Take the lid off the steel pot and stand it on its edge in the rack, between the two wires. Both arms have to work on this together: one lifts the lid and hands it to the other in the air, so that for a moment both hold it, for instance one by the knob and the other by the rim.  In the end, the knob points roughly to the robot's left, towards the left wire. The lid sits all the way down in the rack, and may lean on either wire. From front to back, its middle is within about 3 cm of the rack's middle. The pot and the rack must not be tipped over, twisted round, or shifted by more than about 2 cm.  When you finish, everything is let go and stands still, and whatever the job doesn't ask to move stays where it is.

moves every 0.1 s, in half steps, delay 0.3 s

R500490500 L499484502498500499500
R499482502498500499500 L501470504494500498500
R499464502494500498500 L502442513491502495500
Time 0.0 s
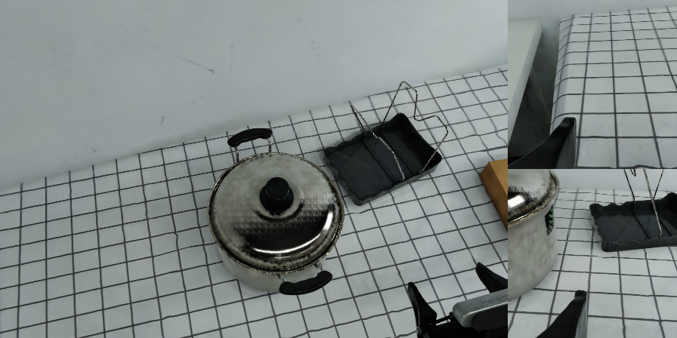C557 R568671315479537591597495524101 L428677270474535590596509525101

R499450504492500500500 L504422520489504495500
R498436508490500499500 L511402539486510491494
R498428512490502499500 L517394553484514491494
R499424518489502496500 L528396573482520490494
R496424520489502496500 L535404584480524490500
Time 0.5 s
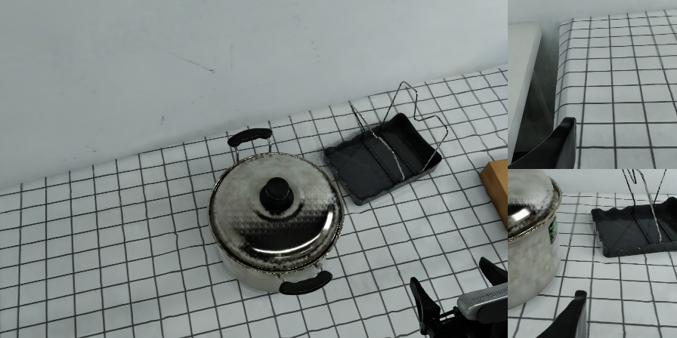C557 R567664316478540589597497525101 L428665273476541588597509523098

R495434522489502496500 L542428582481524492495
R497446522489502495500 L542446574485520495500
R497452522490502497500 L540458569485518495500
R498470514492502498500 L526474546490512497500
R497470516492500498500 L532478545490514497500
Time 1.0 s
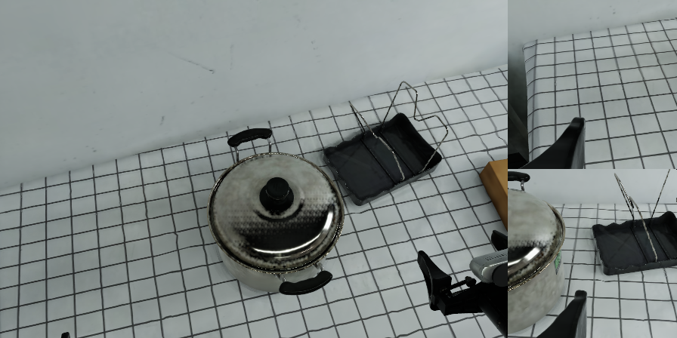C557 R566650319479545587597497524101 L434646287491551585600506508090

R496466520492500498500 L547480552490518497500
R495458524492500498500 L556476563489520496500
R499470518494500498500 L540482546492514498500
R498472520492502498500 L541488544492514498495
R497468524490502497500 L552490549490516499495
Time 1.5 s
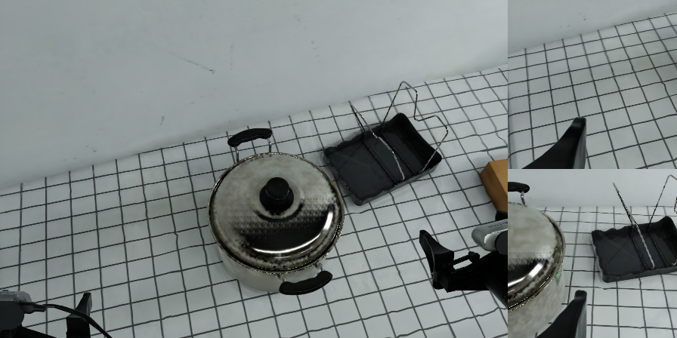C557 R565642323481550585597497524101 L441640298500558581600505496089

R495460530490502497500 L563486559488518498500
R497472522494502498500 L546492541492512500500
R499474523494502498500 L547498539492512500500
R498472529492502498500 L558498543492514500500
R496464534490502497500 L570496551492518500500
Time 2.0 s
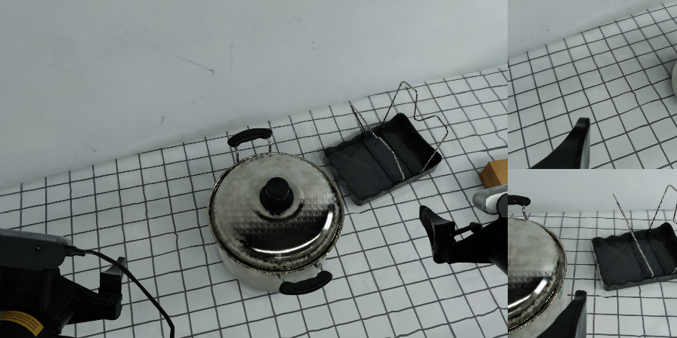C557 R564634328481554582597498524101 L451638308510563577599503485085

R497476524494500498500 L550498536494512500500
R499482523494502498500 L553502533494512500500
R499482525492502498500 L564506536491514501500
R498478529492502498500 L577508542491516501500
R498484520 L556506530494510500500
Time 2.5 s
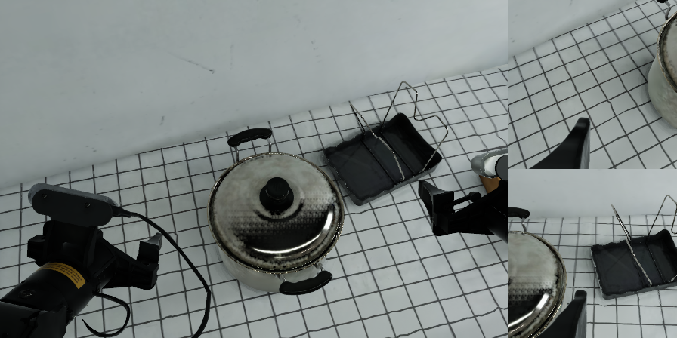C557 R563629333482557580597498523101 L461637316517567572597502475085

R501490517 L557508526494510500494
R502490515496502499500 L565510528493512502494
R500488519 L579514535491516501500
R502492513 L558512524493510502500
R503494511496502499500 L559516520493510502500
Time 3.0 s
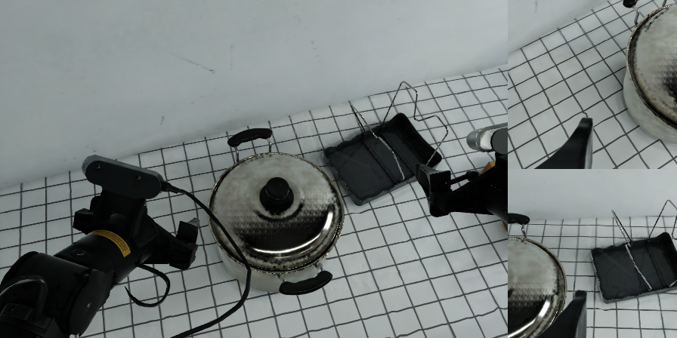C557 R562625337483559579597498523101 L473639323522571567594501467081

R503496509 L567518520493510502500
R503496509 L580520525493512502500
R504496507 L557516518496510501500
R503498505 L552516514495508503500
R503498503 L549516511495508503500
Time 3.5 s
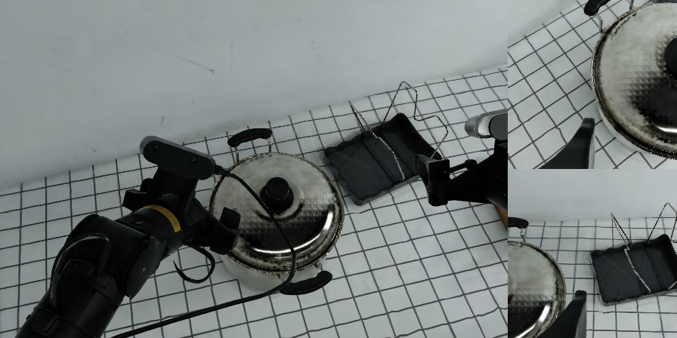C557 R562624339483561578597498523101 L486642328527574561591501459079

R503500503 L553516510496508501500
R503500503 L544516507496506501500
R503500503 L536512507496504501500
R503500503 L530510505
R503500503 L528508504498504501500
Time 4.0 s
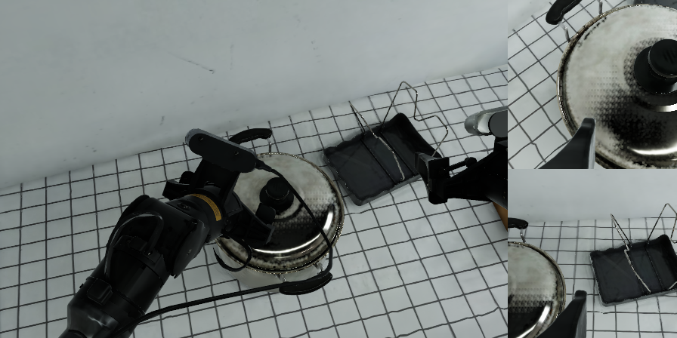C557 R562624339483561578597498523101 L496646331529577557589501454079

R503500503 L526508504
R503500503 L524508503
R503500503 L522506503499504502500
R503500503 L522506503
R503500503 L518504501
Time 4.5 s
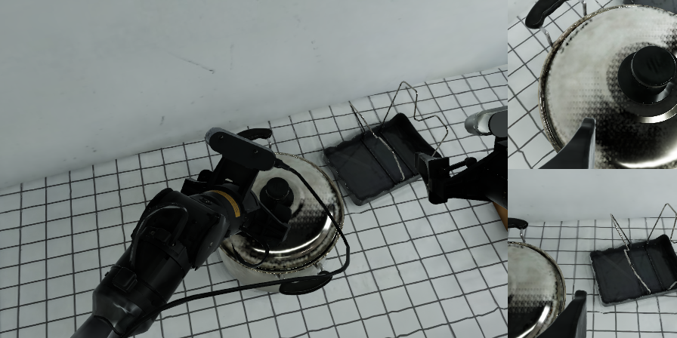C557 R562624339483561578597498523101 L501648332530578555588501452079

R503500503 L515504500
R503500503 L510502501
R503500503 L508500500
R503498503 L508498500
R503498503 L508498500
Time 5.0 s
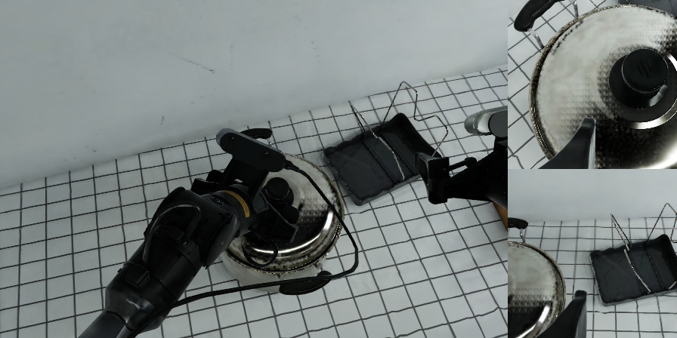C557 R562624339483561578597498523101 L503649333530579554587501451079

L506498500
L507498498
L507500498
L506500500
L506498500
L507498498
L507498498
L506500500
L508498500
L507500498
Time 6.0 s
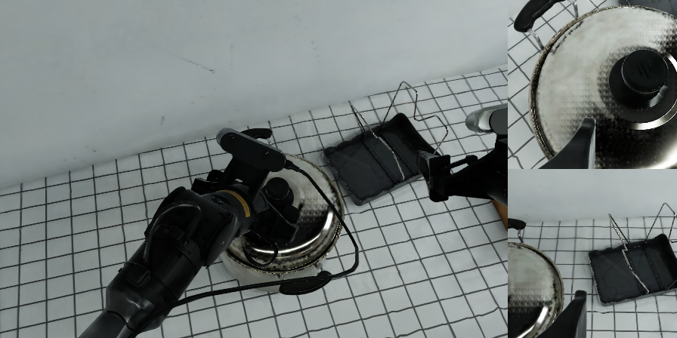C557 R562623340484561577598498522101 L504649333530578554587501451079

L507500498
L507500498
L507500498
L507500498
L506500500
L504500501
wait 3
L507508517498500499495
L515516532498500499495
L523534547498500499493
L525546556500500500495
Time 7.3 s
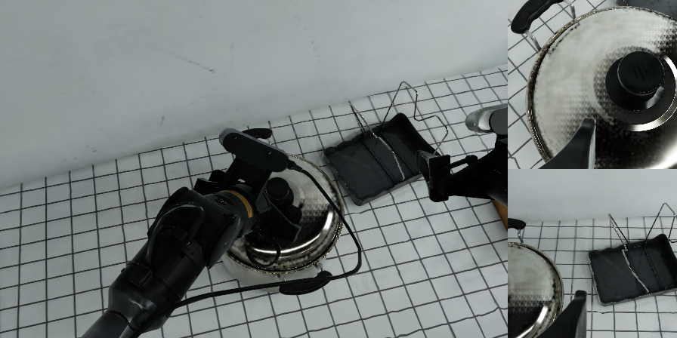C557 R562623340484561577598498522101 L504649333530578554587501450078

L519540548
L515536540501500498494
L514530536503500497494
L510524530503500497495
L508520523
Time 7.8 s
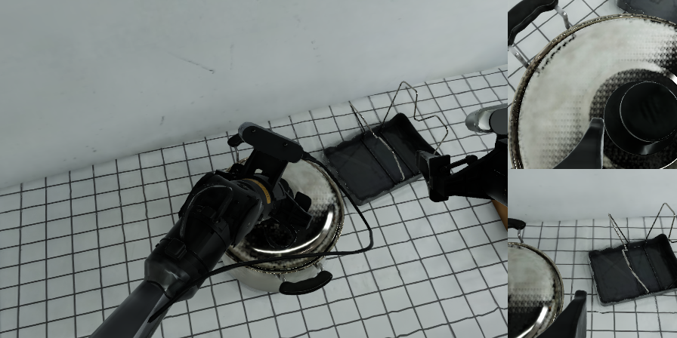C557 R562623340484561577598498522101 L510659341529580553587501450068

L503510518
L502502513
L499496510
L499494510
L498494508503500497460
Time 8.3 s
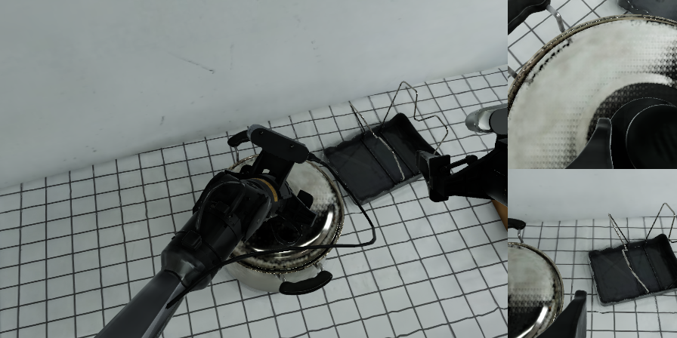C557 R562623340484561577598498522101 L512664345529580553587502450063

L498494508503500497460
L498494508501500496460
L503496503501500496465
L503496503501500496466
L503496503501500496466
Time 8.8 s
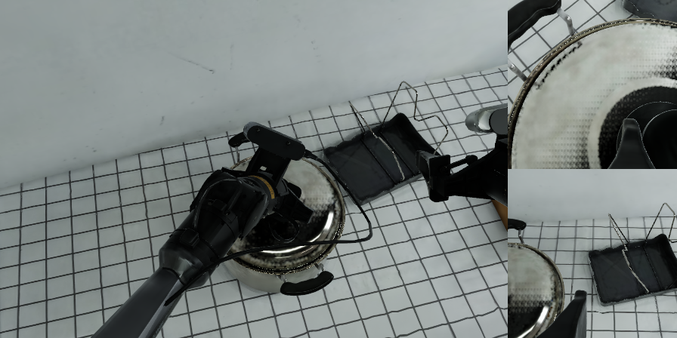C557 R562623340484561577598498522101 L511664346529580553587502451035

L503488503
L503482503
L501466502
L502450501
R496498501499500502460 L499424504501496490490
R494496500501500502460 L498402508500490481490
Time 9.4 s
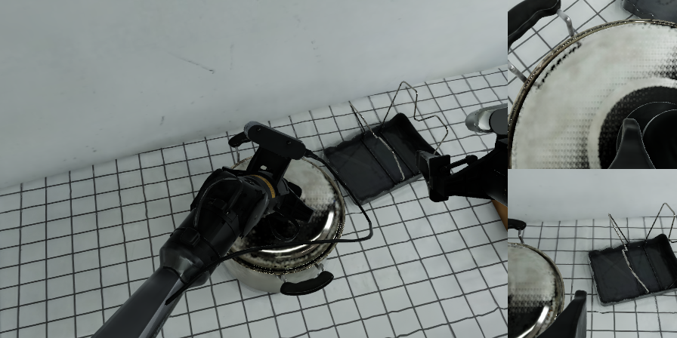C557 R562623340484561577598498522101 L511663346528580553587502451035

R487490500503500505460 L491402510497482470490
R483486501504498507460 L486410510495476463490
R481480500505498510471 L482422511491472460490
R479476502507498512489 L482424511492470458490
R474472503508498515500 L484428510492470458490
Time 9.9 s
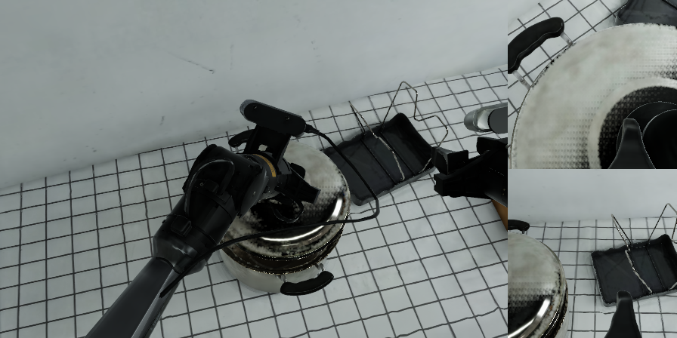C557 R561623339482561577597500523045 L511651347532579552589494455035

R470470501507498517500 L485430508492470458490
R470470501507498517500 L488432507493470456490
R470470501507498517500 L488434507493470456490
R471472499507498517500 L488436505495470455490
R471472499505498516500 L488434505497470455490
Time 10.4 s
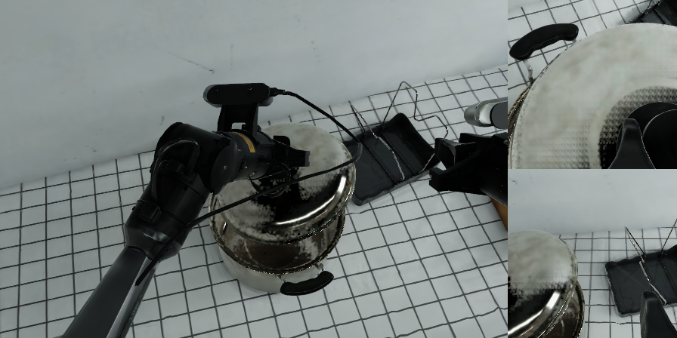C557 R557618339477557579597506524026 L508641349539575553592466479035

R473472500506498514500 L490436505497470455490
R477470501508498515500 L492442506497470455490
R477470499508498515500 L494448506497468455490
R477470499506498514500 L494450506497468455490
R474470496505496516500 L494452505498468453490
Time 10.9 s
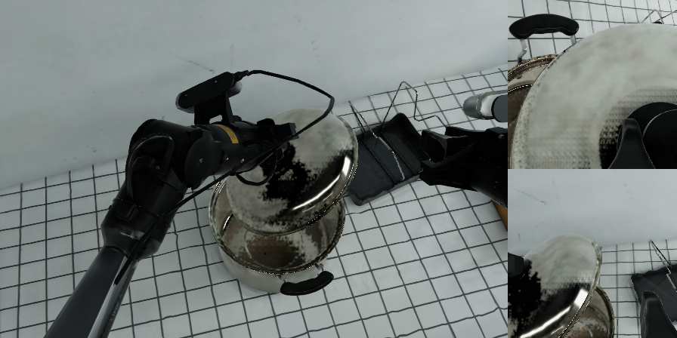C557 R551614338470553579595515526026 L506637350545570555584446500035

R476470497506496514500 L494452505498468453490
R474472496505496516500 L496454505498468453490
R473472494505496516500 L498456506497468455490
R473472494505496518500 L501458504497468455490
R475470494505496518500 L501458502499468454490
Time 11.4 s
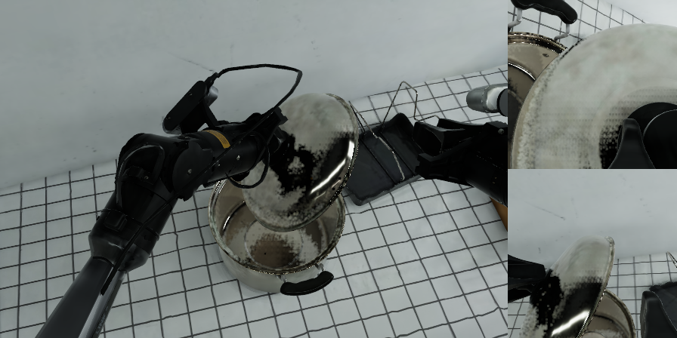C557 R547609338464547580593522529026 L506635351549563560563427525035

R478472495504498514500 L506460502499468454490
R479474494504498514500 L511460499499468454490
R485480495503498511500 L516462496499470456490
R490482499503498509500 L513464498500472458490
R492486500505498506500 L508462500503478470490
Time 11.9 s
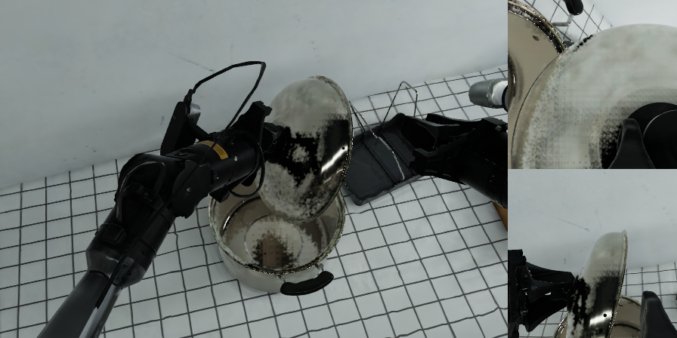C557 R543605336457543580590530532026 L506635352549556566538418542035

R494488500505498506500 L506462500504480472490
R494488500 L506462500504480472490
R494490500 L506462500506482475490
R496492499 L506462500507486477490
R496492499 L502458501511492485490
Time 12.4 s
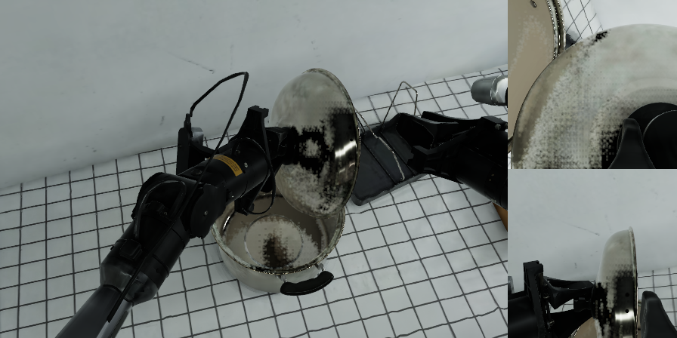C557 R541603335455541579588534533026 L509636352547551572510416553035

R496492501 L500456500511496491490
R496492499 L498456499512498493490
R496492499 L498456499512500493490
R496494499 L498454499512500493490
R496492499 L498456499512500493490
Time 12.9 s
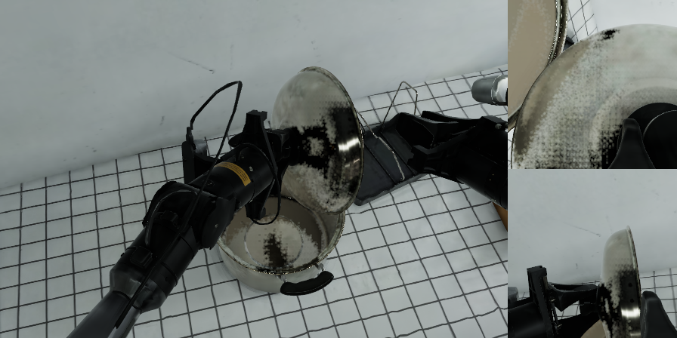C557 R541603335455541579588534533026 L510637352546550574501417555035

R496492499 L498456499512500493490
R496492499 L498456499512500493490
R496492499 L498456499512500493490
R496492499 L498456499512500493490
R496492499 L498456499512500493490
R496492499 L498462501510498495490
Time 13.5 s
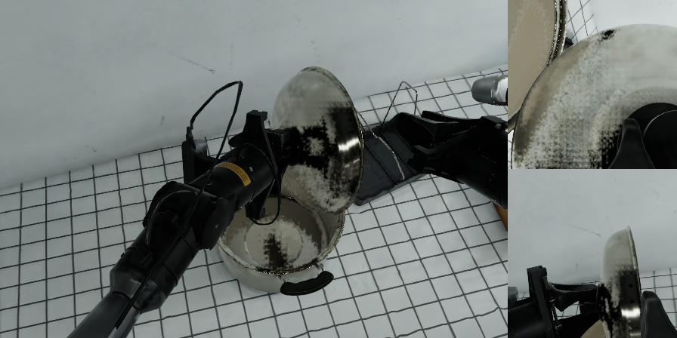C557 R541603335455541579588534533026 L509637352546550574502416555035

R496492499 L498470499507498496490
R496494499 L498472499506498495490
R496494499 L500472500507500496490
R496494499 L500472500507500496490
R498494499 L500472500507500496490
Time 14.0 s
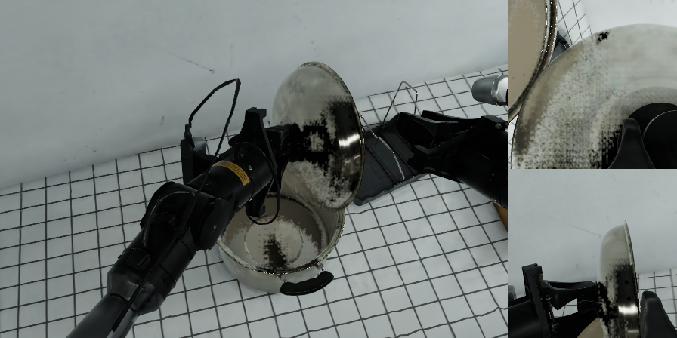C557 R541603336455541579588534533025 L509635352546547575500415553035

R499494502 L498472499507500496490
R499494502 L498472499507500498490
R498494499 L498472499507500498490
R498494499 L498472499507500496490
R498496499 L500472500507500496490
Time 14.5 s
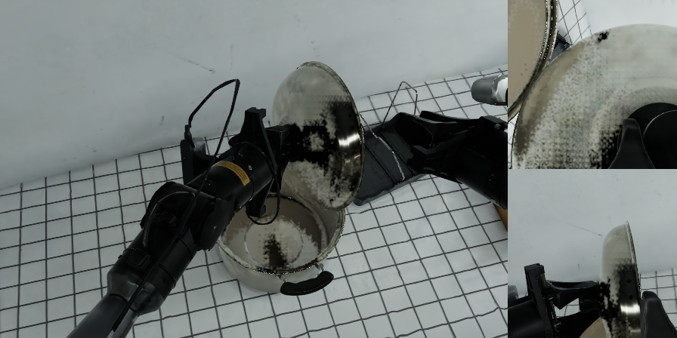C557 R541603335454540579588535533025 L509635352546547575500415553035

R499494502 L498472499507500498490
R499494502 L498472499507500496490
R498496499 L500472500507500496490
R490498512507502504500 L498472499507500496490
R480500523512504508500 L498472499507500496490
R466510544516506509500 L498472499507500496490
R457524560519506508500 L498474499507500496490
R467520546513504506500 L498474499507500496490
R466522548510502503500 L500472500507500496490
R460528555506500502500 L499472502507500496490
R469520541 L500472500507500496490
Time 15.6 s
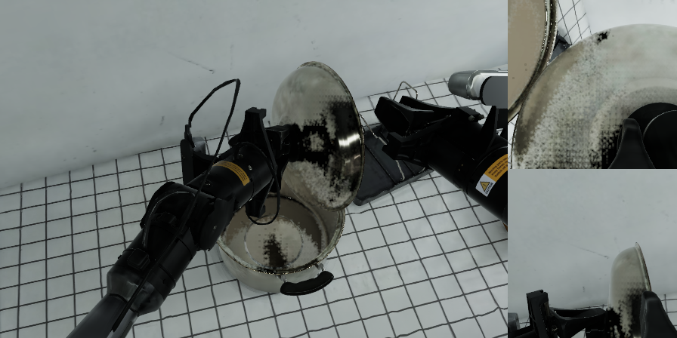C557 R536604342455531584587537533025 L509635352546547575501415553035

R474524538 L500472500507500496490
R478524537 L498472501506500495490
R481524536 L498472501506500495490
R484522533 L498472501507500496490
R489522522502502499495 L498472501507498496490
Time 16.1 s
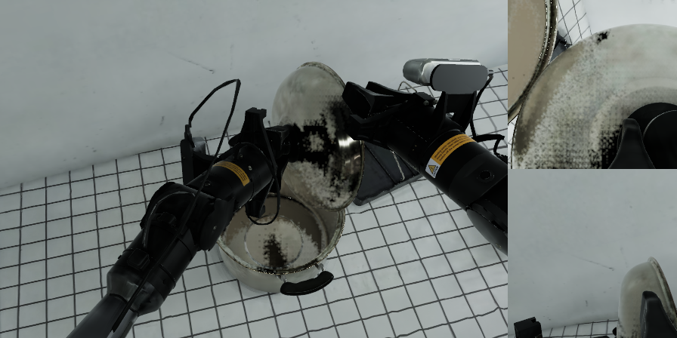C557 R528608352454528584586537534025 L509635352546547575501415553035

R491526516502502499495 L498474501507498496490
R495520509 L498472501506498495490
R493522502501498498495 L498472501507500496490
R492524498501498498495 L500474500507500498490
R493522496 L498472501507500498490
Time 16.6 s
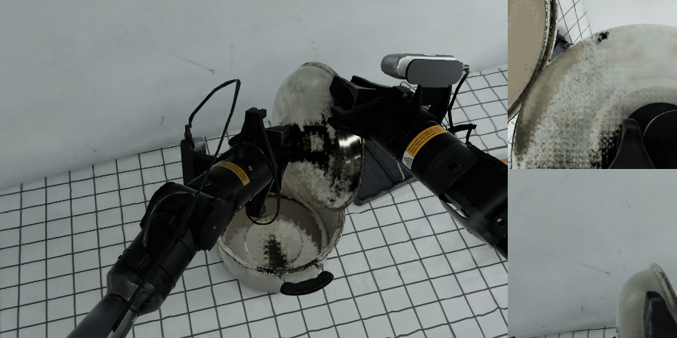C557 R526612357456528585587537533021 L509635351547547575500415553035

R497526497 L498472501507500496490
R497528497 L499470502507500496490
R497526497497498497495 L499470502509500497490
R497524497497498495495 L499468502509500497490
R499522498497498495500 L499466502510500495490
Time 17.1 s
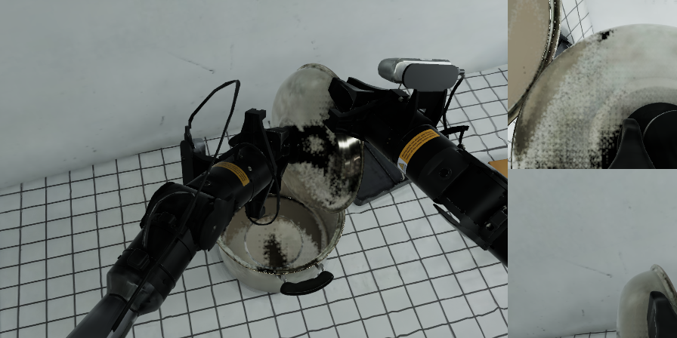C557 R526613358456526586586538533017 L509636351546548574501416554035

R499522498495498494500 L501466502510500495490
R499522498495500494500 L499466502510500495490
R499522498 L501464502510500495490
R501520498497500497487 L501464504510500495490
R502520499497500495487 L499464502510500495490
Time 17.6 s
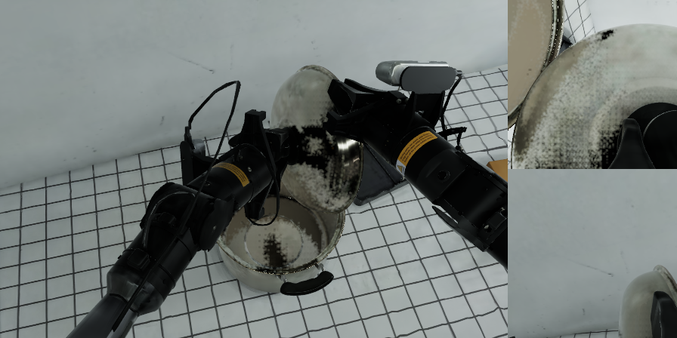C557 R525613358455526585586537534013 L509636351546549574501416554035

R501520498497500495489 L499464502510500495490
R499520498498498493489 L501464502508498494490
R494520494498496493500 L504462501511500493490
R495520494498498493500 L504462501511500493490
R495520496498498493500 L504462501511500493490
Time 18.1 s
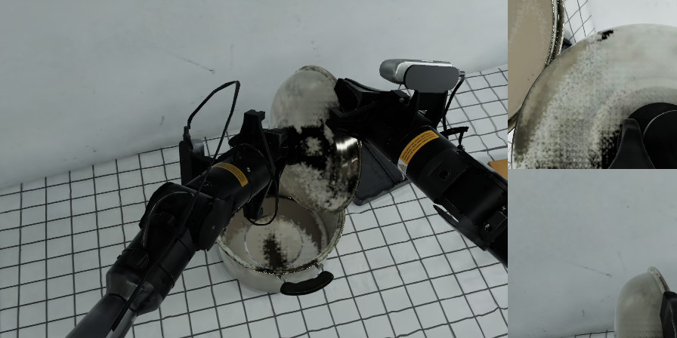C557 R526614358456526586586539533002 L509637351546549574502416554035

R495514494503498484498 L503462503511500493490
R495508494506500473498 L504462501511500493490
R495506494508500467498 L504462501511500493490
R495502496511500466498 L503462503509498492490
R495502496507498477498 L503462503509498492490
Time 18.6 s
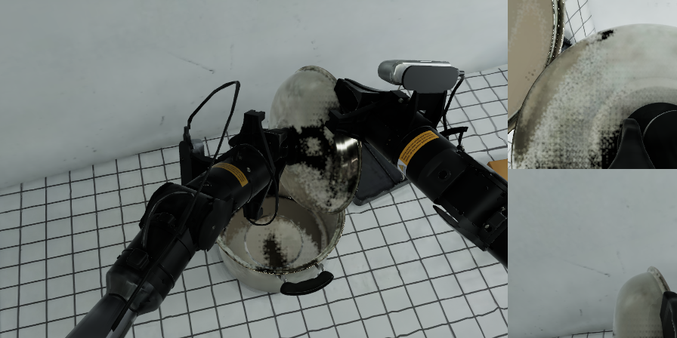C557 R526614358457527586587535533002 L509637351546549574502416554035

R495504496505498485499 L503462503509498492490
R495504496503498490499 L503464503509498492490
R493506496503496490499 L501464502509498492490
R493506496502496492499 L501464502509500492490
R495506496502496492499 L501464502508500494490
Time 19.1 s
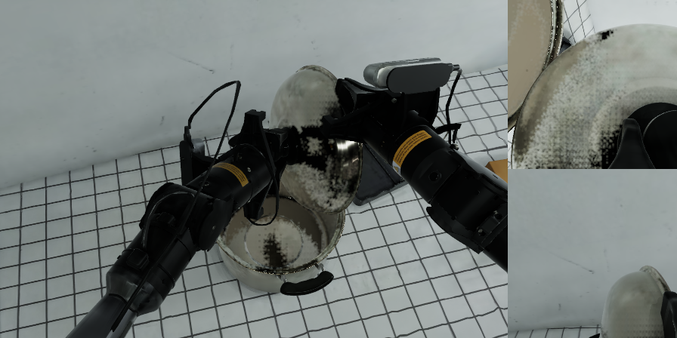C557 R526613358461529588592523533002 L509636351546549574502416554035

R495506496502496492499 L501464502508498494490
R493506496502496492499 L501464502508498494490
R493506496500498492499 L501464502508498494490
R495506496502498492499 L501464502509500492490
R495506496502496492499 L501466502508500494490
R494508498500496492499 L501466502508498494490
R494508498500496492499 L501466502508498494490
